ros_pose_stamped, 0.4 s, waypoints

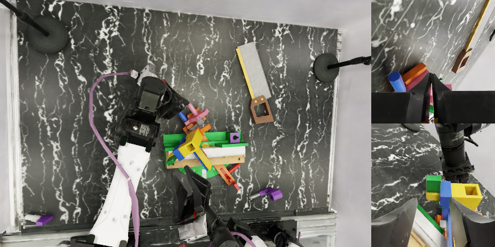R 281 89 165, 77 64 1, 55 -67 50, 45. L 487 67 70, 42 -56 -71, 45 -55 70, 0. Camera 458 179 723, -6 -18 -98, 2 -98 18
right_pose: {position: {x: 0.2813, y: 0.0892, z: 0.1651}, orientation: {x: -0.578, y: -0.400, z: -0.709, w: 0.061}}
right_gripper: {position: 0.0449}
left_pose: {position: {x: 0.4873, y: 0.0674, z: 0.0698}, orientation: {x: 0.874, y: 0.304, z: 0.112, w: 0.362}}
left_gripper: {position: 0.0000}

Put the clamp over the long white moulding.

right_pose: {position: {x: 0.2813, y: 0.0892, z: 0.1652}, orientation: {x: -0.578, y: -0.400, z: -0.709, w: 0.061}}
right_gripper: {position: 0.0451}
left_pose: {position: {x: 0.5080, y: 0.0779, z: 0.0770}, orientation: {x: 0.868, y: 0.303, z: 0.131, w: 0.371}}
